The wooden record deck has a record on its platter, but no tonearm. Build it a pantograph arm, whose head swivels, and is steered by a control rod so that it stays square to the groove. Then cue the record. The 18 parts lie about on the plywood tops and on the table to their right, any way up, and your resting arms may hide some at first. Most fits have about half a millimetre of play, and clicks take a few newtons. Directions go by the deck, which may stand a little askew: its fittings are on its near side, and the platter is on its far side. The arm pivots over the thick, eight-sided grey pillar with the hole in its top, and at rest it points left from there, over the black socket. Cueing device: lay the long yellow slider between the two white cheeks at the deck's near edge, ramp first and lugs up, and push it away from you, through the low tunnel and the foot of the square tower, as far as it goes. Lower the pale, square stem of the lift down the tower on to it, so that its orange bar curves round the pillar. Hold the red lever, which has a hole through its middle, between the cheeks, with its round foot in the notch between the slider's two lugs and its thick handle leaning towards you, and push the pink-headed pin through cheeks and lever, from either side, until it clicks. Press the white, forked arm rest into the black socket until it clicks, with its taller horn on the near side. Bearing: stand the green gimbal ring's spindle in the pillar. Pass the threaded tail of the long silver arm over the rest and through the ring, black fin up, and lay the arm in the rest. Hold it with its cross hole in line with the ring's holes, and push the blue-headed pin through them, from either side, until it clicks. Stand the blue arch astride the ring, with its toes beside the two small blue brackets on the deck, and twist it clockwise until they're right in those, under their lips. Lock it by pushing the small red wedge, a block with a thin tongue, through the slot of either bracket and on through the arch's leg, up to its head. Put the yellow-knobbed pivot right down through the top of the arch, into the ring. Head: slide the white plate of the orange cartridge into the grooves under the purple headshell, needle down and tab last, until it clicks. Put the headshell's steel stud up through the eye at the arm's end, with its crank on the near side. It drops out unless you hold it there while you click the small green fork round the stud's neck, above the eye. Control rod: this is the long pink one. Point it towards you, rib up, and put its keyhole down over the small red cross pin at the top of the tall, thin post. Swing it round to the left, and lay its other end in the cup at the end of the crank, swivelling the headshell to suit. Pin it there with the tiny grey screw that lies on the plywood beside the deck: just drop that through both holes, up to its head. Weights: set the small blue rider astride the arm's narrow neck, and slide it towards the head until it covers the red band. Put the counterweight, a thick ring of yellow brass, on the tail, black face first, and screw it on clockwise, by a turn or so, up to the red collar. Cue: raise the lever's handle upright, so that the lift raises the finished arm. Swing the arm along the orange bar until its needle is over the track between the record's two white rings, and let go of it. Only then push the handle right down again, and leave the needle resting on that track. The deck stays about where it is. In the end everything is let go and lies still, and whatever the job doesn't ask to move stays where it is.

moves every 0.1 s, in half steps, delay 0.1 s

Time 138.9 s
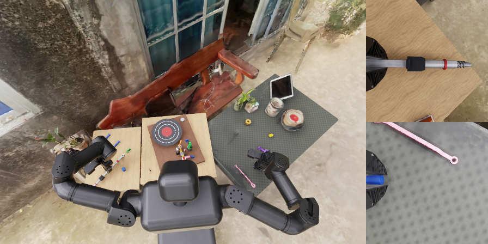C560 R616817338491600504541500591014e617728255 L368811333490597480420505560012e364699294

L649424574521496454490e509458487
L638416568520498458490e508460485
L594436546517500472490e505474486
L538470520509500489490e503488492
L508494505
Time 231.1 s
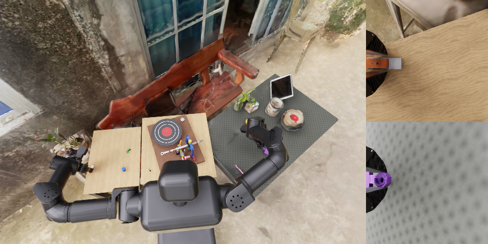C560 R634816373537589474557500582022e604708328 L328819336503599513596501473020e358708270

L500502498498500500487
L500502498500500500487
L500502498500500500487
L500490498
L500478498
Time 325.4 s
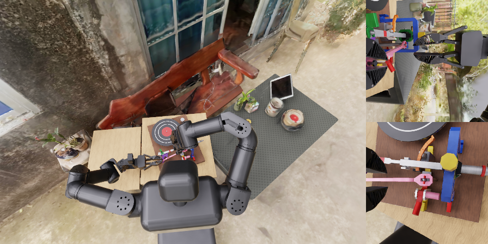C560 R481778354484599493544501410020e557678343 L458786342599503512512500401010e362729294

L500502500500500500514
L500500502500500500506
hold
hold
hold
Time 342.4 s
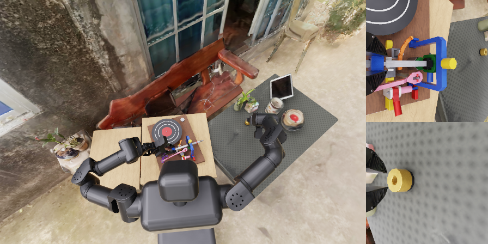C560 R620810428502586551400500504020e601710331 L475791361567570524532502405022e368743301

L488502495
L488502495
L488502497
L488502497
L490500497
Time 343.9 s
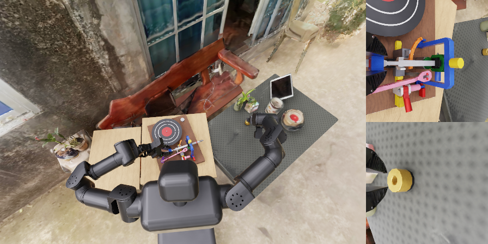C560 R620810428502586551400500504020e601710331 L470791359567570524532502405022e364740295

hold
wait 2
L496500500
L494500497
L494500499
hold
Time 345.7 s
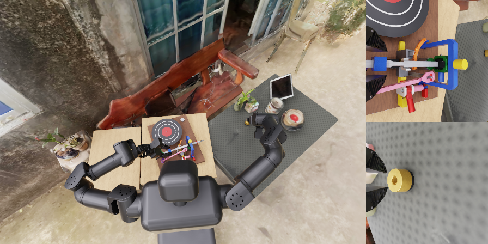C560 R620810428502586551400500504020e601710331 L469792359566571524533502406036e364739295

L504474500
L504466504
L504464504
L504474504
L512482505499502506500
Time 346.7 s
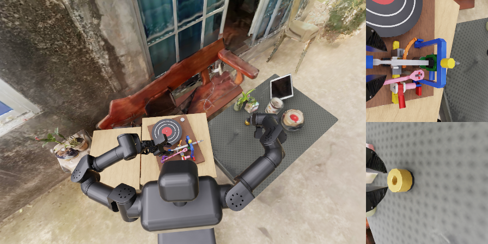C560 R620810428502586551400500504020e601710331 L473785360561577521533500406036e370740306

L511490509500500504500
L509492507500500504500
L509494507499500506500
L514494505e513478527
L512496505500500504500e508472523
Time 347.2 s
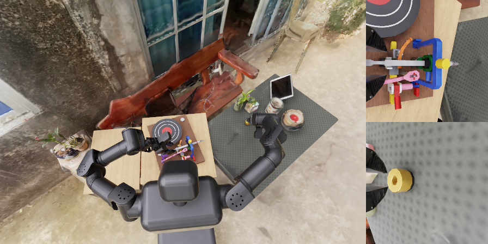C560 R620810428502586551400500504020e601710331 L476783361557580520533500405036e375740314

L505498507499500506500
L508498505499500506500
L508498503
L508498503498500504500e507476515
L508498503e504470517
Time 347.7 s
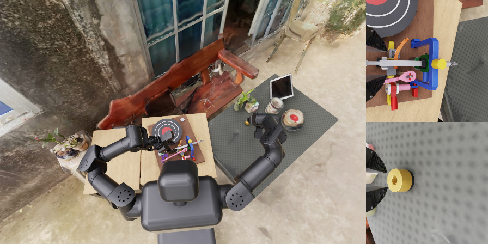C560 R620810428502586551400500504020e601710331 L478783362554582519533500406036e377736319

L507496507500500504500
L506498505
L508498505500500504500
L506498503e509474515
L508498501498502504500e507470513
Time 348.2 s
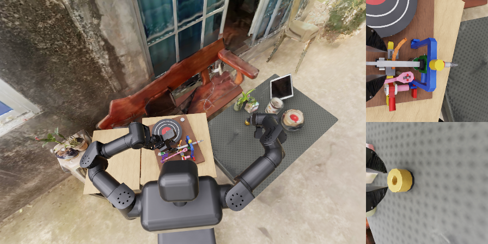C560 R620810428502586551400500504020e601710331 L479783363552584518533500406036e379732322

L504498504
L506498503500500504500
hold
Le500488502
Le498488500
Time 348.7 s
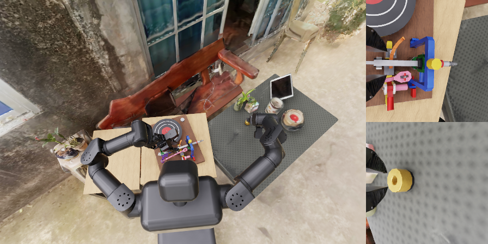C560 R620810428502586551400500504020e601710331 L481782363549585517533500406036e381728325

hold
hold
hold
hold
R500500500500500500540
R500500500500500500540
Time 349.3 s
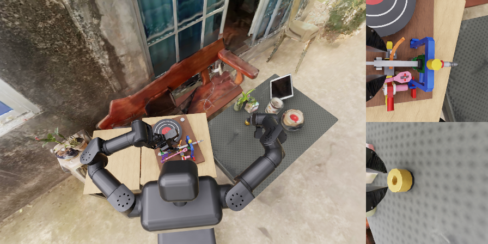C560 R620810428502586551400500504029e601710331 L480782363549585517533500406036e381727325

R500500500500500500533
R500500500500500500515
R500500500500500500506
hold
hold
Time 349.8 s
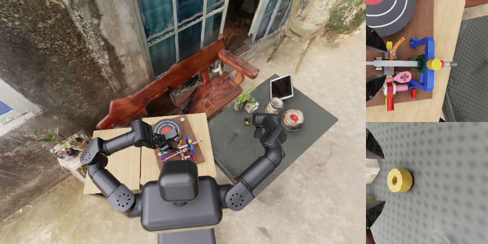C560 R620810428502586551400500504062e601710332 L480782363549585517533500406036e381727325

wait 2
R500512500
R500524498
R498532496
R496518500
R496518504
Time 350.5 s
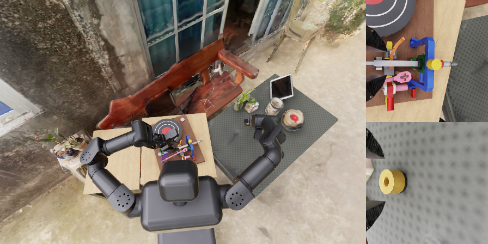C560 R620814428503586551400501505062e601712332 L480782363549585517533500406036e381727325

R497522508
R498528504
R499524508
R497522512
R499518514
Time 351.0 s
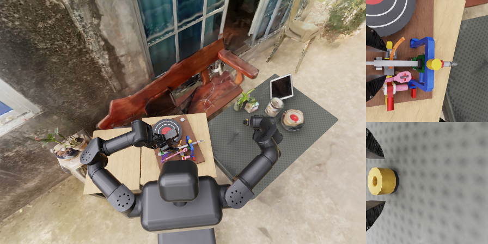C560 R620820429503586551400500505062e599716334 L480782363549585517533500406036e381727325

R499514508
R499510508
R497508508
R497504506500498500460
R498502504500498500460
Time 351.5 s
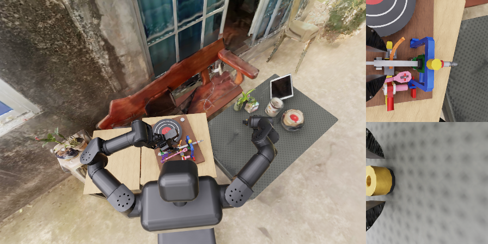C560 R620823431503586551400500504058e596719337 L480782363549585517533500406036e381727325

R498500502500498500460
R500502500500500500460
R500502500500500500460
R498502500500500500460
R498490500
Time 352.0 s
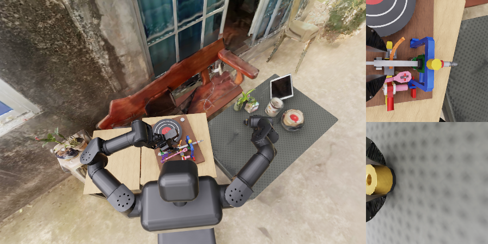C560 R620822431502586551400500504042e596719337 L480782363549585517533500406036e381727325

R500478500
R500474502
R501470506
R500470504
R502472504
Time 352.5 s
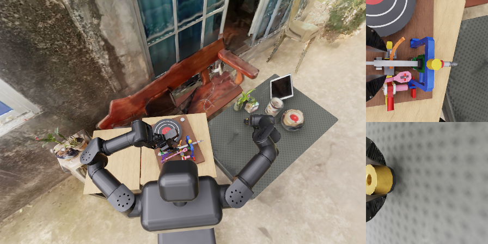C560 R619818430502586550400500504042e597716336 L480782363549585517533500406036e381727325

R500482502
R500494502
hold
hold
hold
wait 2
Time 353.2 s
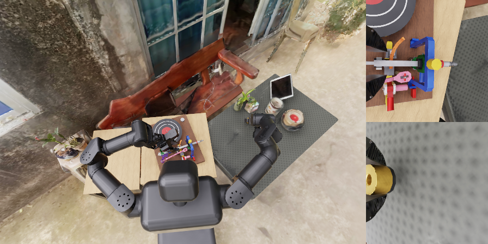C560 R620816431502586551400500504042e599714334 L480782363549585517533500406036e381727325

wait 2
R486494495499496508490e507498493
R456480481500490524490e523492476
R425456468500484542490e541488458
R407432464503478551490e545488448
R416418471505480547490e541490450
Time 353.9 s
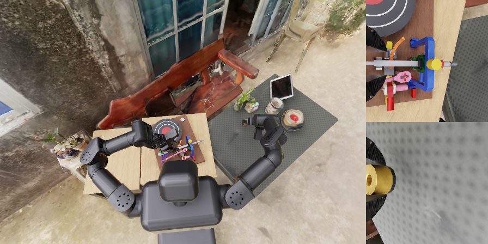C560 R607809424475584548403475492042e603713330 L480782363549585517533500406036e381727325

R444434480505486531490e528492463
R474466495505494515490e512496481
R490488501
R496496502
hold
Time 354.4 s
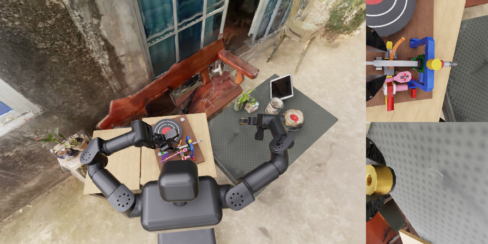C560 R600801421461579548408463486042e608713324 L480782363549585517533500406036e381727325

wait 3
R482502496499498506490e502504498
R437516484498492520490e500514500
R379532461494482538490e500528504
R336538437491474553490e497542506
R313526419487472567490e496552504
R311508402486472575490e496558502
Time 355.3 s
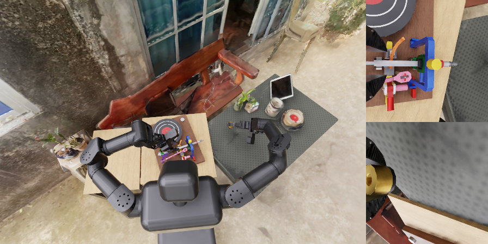C560 R569805411427558535432431475042e608720324 L480782363549585517533500406036e381727325

R326486396488476579490e498560496
R352466396488480579490e499558490
R387456404488486573490e499554488
R422454422489490563490e499546486
R452460441493494550490e499536486
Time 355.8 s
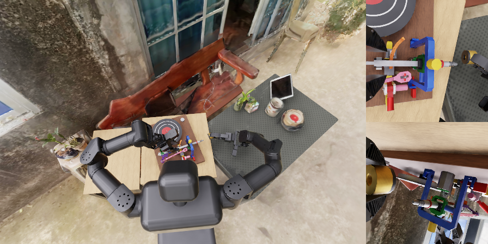C560 R535795387402501518495403476042e607732323 L480782363549585517533500406036e381727325

R475476465495498530490e501522490
R489490485497500512490e500508496
R496496496
hold
hold
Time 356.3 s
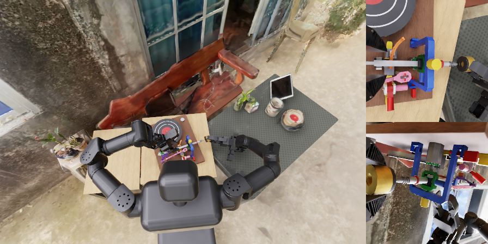C560 R532792383402489518507403478042e607736321 L480782363549585517533500406036e381727325

hold
R488502495500500500508
R481500494
R477500492
R485500492
R487500493
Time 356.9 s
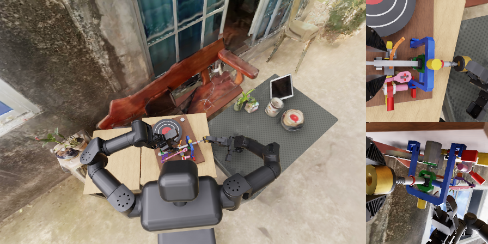C560 R528792382402489518507403478042e607736321 L480782363549585517533500406036e381727325

R486500495
R484498494
R486498495
R490500497
R490500497
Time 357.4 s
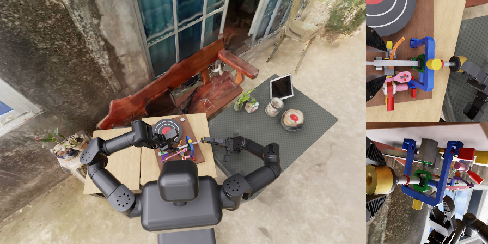C560 R525792381402489518507403478042e608736320 L480782363549585517533500406036e381727325

R488500497
R488498495
R490500495
R490500495
R492500497
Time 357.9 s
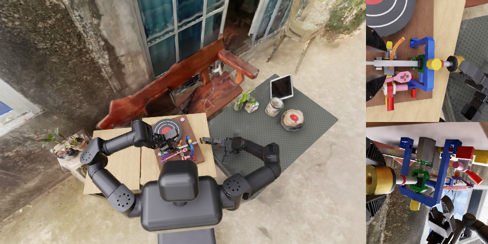C560 R523792380402489518507403478042e608736320 L480782363549585517533500406036e381727325

R494500497
R494500497
R494500497
R494498497
R494500499
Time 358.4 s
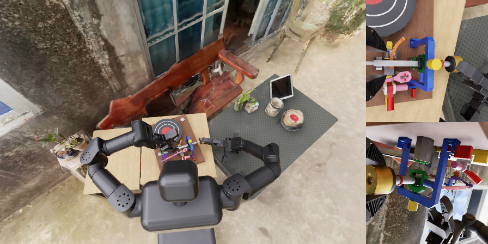C560 R522792380402489518507403478042e608736320 L480782363549585517533500406036e381727325

R494500497
R492500497
R490498497
R492498497
R492500497
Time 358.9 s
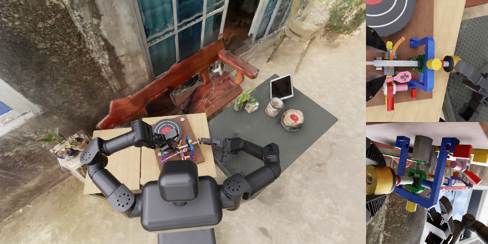C560 R520792379402489518507403478042e608736320 L480782363549585517533500406036e381727325

R494500497
R496500498
R496500498
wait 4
R498500500484500494500
R498502500469500489500
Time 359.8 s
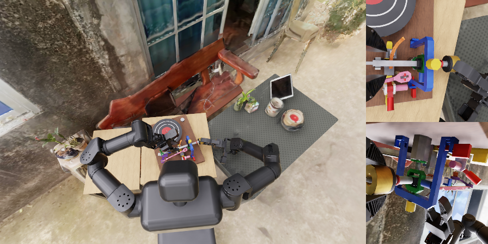C560 R520792379402490519506402480042e608736320 L480782363549585517533500406036e381727325

R500500498463498488500
R500500498463498488500
R500500498463498488500
R500500498465500488500
R500500496465500488500
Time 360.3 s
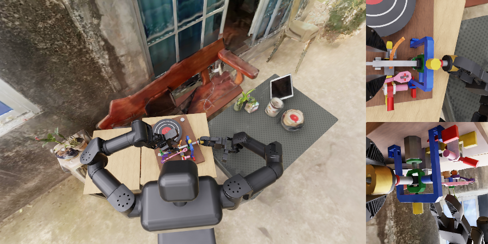C560 R519793379402509519494401516042e609732320 L480782363549585517533500406036e381727325

R500500496463498488500
R502500496463498488500
R502500498463498488500
R500500498463498488500
R500502498465500486500
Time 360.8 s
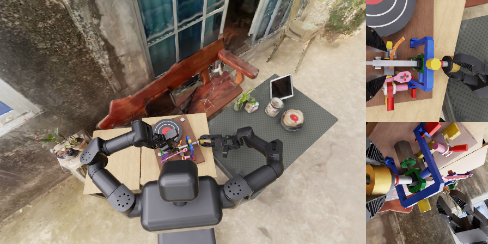C560 R519793379404526513483414548042e608729322 L480782363549585517533500406036e381727325

R502500498465500486500
R500500496463498488500
R500500496463498488500
R502500496463500488500
R500500498465500488500
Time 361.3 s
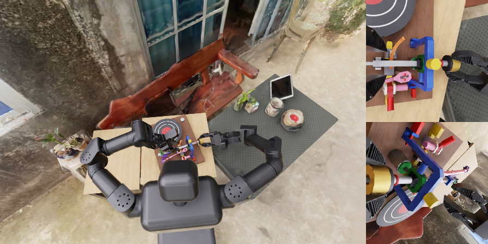C560 R520794378408539502475438574042e607726325 L480782363549585517533500406036e381727325

R500500496465498488500
R500500496463498488500
R500500498463500486500
R500500496465500486500
R500498496465498488500
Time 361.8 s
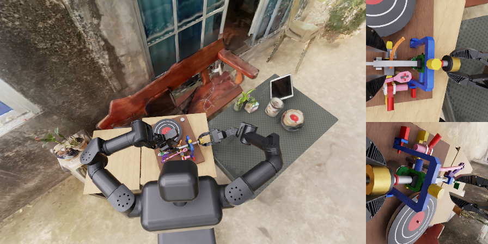C560 R520794378413547489470466589042e605722327 L480782363549585517533500406036e381727325

R500500498465498488500
R500500500465500486500
R502500500465500486500
R502498498465498488500
R502500500465500488500
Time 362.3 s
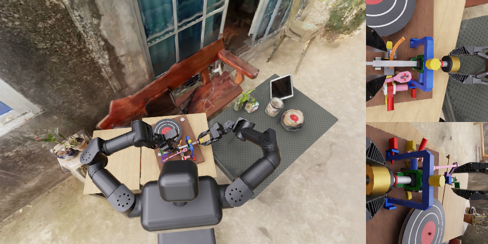C560 R520794377418550472468501595042e602719332 L480782363549585517533500406036e381727325

R502500500463500486500
R502500500463498486500
R502500500465498486500
R502500500465500486500
R502500500463500486500
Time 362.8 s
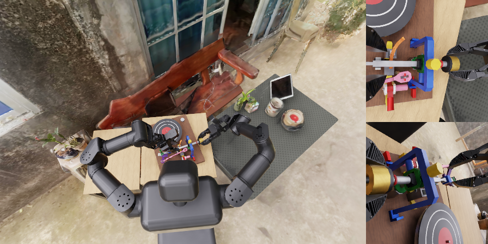C560 R520794376424546455470536588042e594718338 L480782363549585517533500406036e381727325

R502500500463500486500
R504500500465500488500
R504500500465500488500
R502498500463500488500
R502500502479500492500
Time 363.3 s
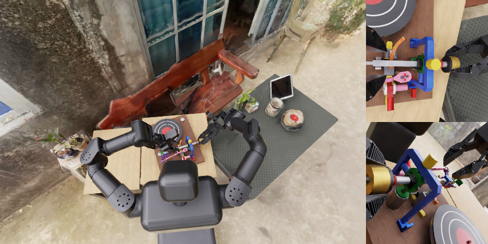C560 R520793375428537441476566571042e586719345 L480782363549585517533500406036e381727325

hold
hold
hold
hold
hold
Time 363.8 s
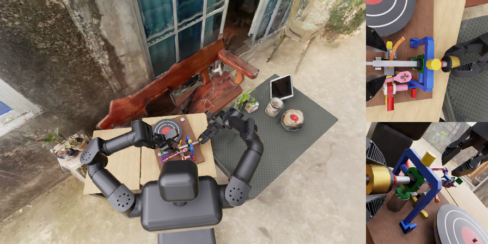C560 R520793376429535439477571567042e583720347 L480782363549585517533500406036e381727325

hold
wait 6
R500500500500500500514
R500500500500500500513
R500500500500500500510
hold
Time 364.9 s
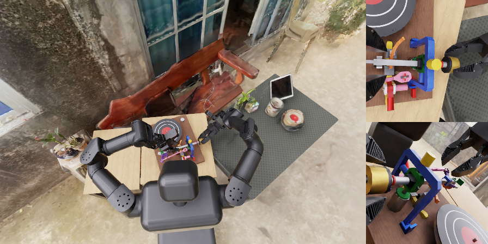C560 R520793376429535439477571567052e583720346 L480782363549585517533500406036e381727325

hold
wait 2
R500502500516500506500
R500502502529500509500
R502498500535500512500
R498496498535498514500
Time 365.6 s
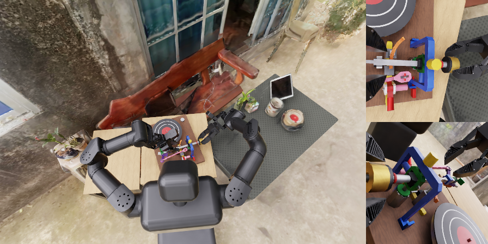C560 R520794376427541445474557578054e588719343 L480782363549585517533500406036e381727325

R498496498535498514500
R498498498535500514500
R498496500535500514500
R498498498535500514500
R498498500535500514500
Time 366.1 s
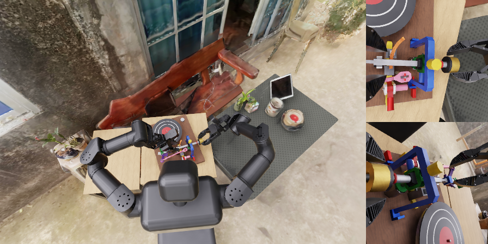C560 R520794377423548458469529590054e596719337 L480782363549585517533500406036e381727325

R500498498535500514500
R498500498535500514500
R498500498533500513500
R498500498533500511500
R500498498535500512500
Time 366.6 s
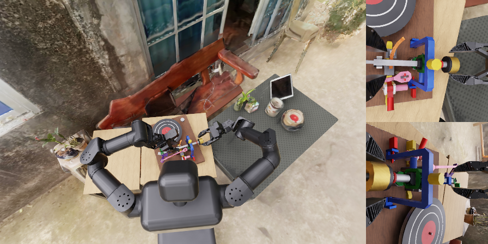C560 R519794378417550474467495594054e602720331 L480782363549585517533500406036e381727325

R500498498535500514500
R500500498533500513500
R500500498533500513500
R502498500535500512500
R502500500535502512500
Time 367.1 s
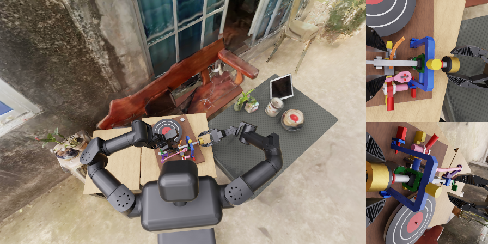C560 R519794377412546489469462587054e606723327 L480782363549585517533500406036e381727325

R502498502535502514500
R502500500533500513500
R502500502533500511500
R502500502533500511500
R504498500535502514500
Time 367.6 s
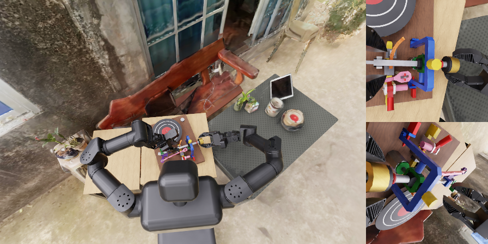C560 R519793378407537503475433570054e607727324 L480782363549585517533500406036e381727325

R504498500535502514500
R502498500533500511500
R498496500533500511500
R500498500535500514500
R500498498535500514500
